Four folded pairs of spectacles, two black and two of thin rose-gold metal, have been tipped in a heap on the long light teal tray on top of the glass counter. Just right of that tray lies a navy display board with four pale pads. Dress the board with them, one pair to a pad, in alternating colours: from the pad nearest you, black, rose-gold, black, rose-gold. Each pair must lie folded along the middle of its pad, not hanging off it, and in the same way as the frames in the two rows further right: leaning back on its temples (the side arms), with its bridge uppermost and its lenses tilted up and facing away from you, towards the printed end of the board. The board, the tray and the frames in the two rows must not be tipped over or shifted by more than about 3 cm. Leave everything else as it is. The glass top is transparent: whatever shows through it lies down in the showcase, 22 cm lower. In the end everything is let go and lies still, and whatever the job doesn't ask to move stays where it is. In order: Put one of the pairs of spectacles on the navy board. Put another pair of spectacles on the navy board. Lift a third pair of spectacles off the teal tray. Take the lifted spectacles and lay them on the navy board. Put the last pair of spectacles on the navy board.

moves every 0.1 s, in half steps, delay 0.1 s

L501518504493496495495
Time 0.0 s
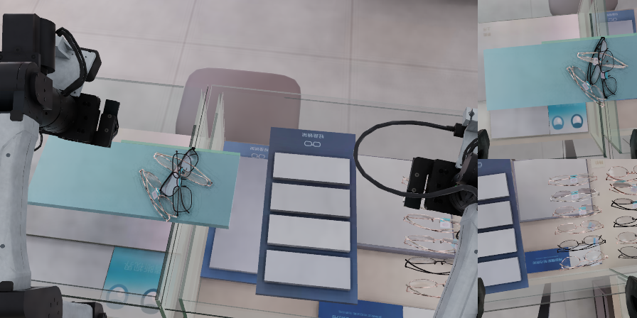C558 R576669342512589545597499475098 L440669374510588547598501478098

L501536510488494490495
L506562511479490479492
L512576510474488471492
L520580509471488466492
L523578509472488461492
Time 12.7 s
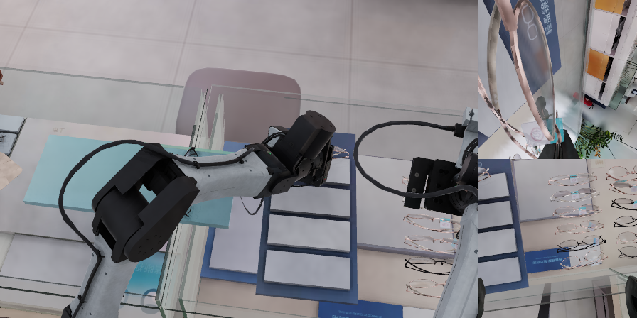C558 R576669342512589545597499475098 L545721398552559561515423561002

L497546496497496505500
L497546496495496507500
L497548494495496507500
L497548494495496507500
L497540494495496505500
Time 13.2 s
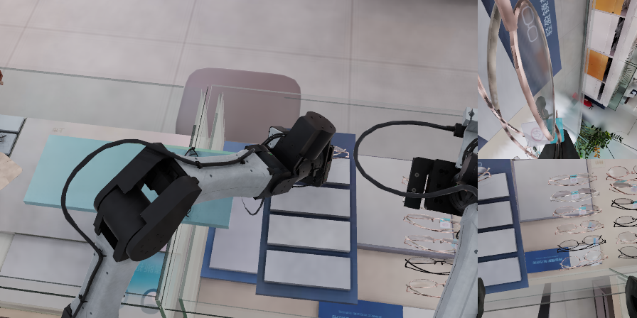C558 R576669342512589545597499475098 L545724398551560562516423562002

L499524494
L501512492
L501508492
L499508492
L499506496
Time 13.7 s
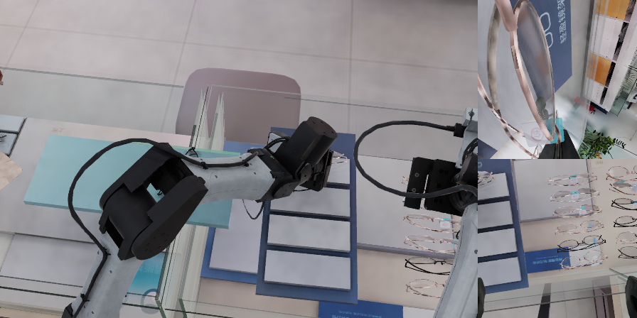C558 R576669342512589545597499475098 L545726398550561561515424563002

hold
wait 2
L498514498
L495522497
L495528495
L495522497
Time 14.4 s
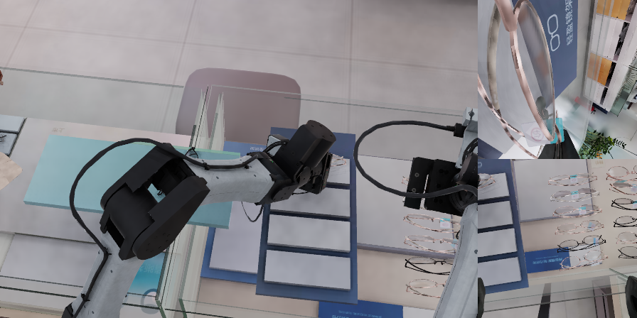C558 R576669342512589545597499475098 L544729397550561561515424563002

L498514498
L500512498
L498514498502498502500
L497520496
L495518497
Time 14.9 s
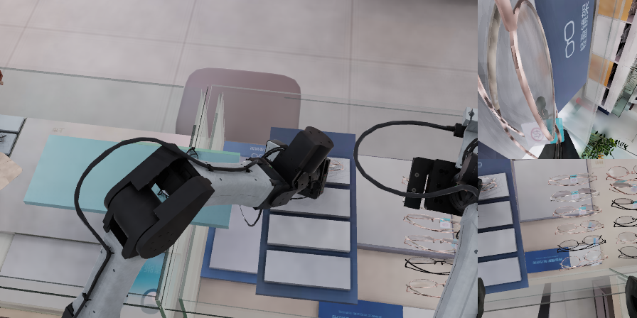C558 R576669342512589545597499475098 L544732397549561562516424563002

L496512499
L498504502
hold
hold
hold
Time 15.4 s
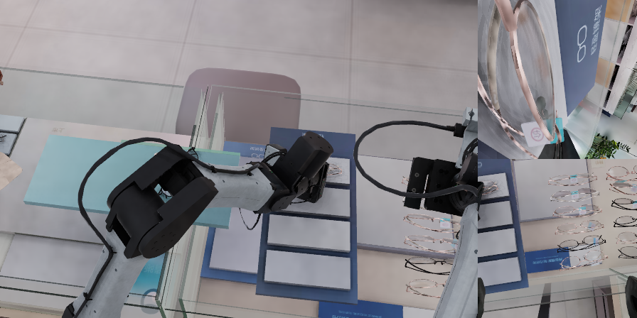C558 R576669342512589545597499475098 L544734396549562562516424563002

L500496502
L500496502
L500496502
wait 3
L500498502500500498514
L500498502500500498514
L500498500500500500509
hold
hold
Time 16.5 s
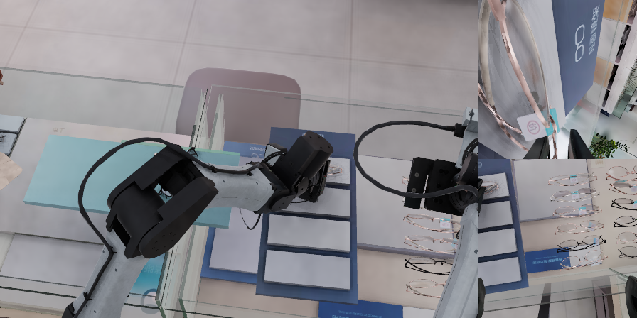C558 R576669342512589545597499475098 L544734396549561562516424563016

hold
L497482492
L496462484500502498500
R480506503500498500495 L488446473
R462514505502496500495 L485426466503502493500
R443526510502496502492 L486414470505502493500
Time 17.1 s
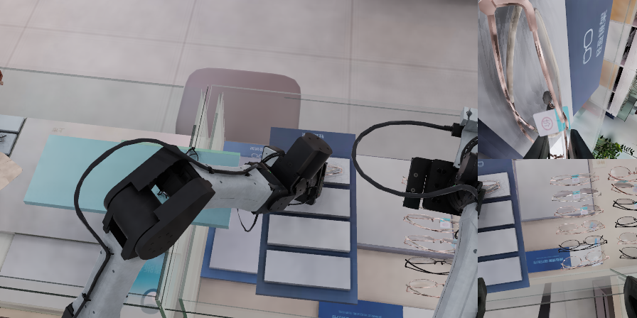C558 R573671343510589545598500478094 L542732393548563561517425564016

R432528508502498502492 L486414476505502493500
R432528508500500502492 L485422482
R434532507500504502492 L470432490504506501500
R437534511500504502492 L455438498505510507500
R437534509501504504492 L446442506506514511500
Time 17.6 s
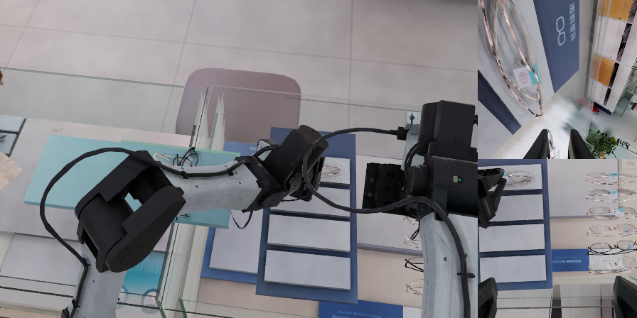C558 R556678347504589545599502487078 L538721390548563560519425563016

R437534511501506504492 L435448511506520515500
R437534511500506502492 L430458508508526517500
R437536513498504502492 L428464504509530519500
R463526509498508500492 L451470497506526515500
R461530512498506500492 L453470497506528515500
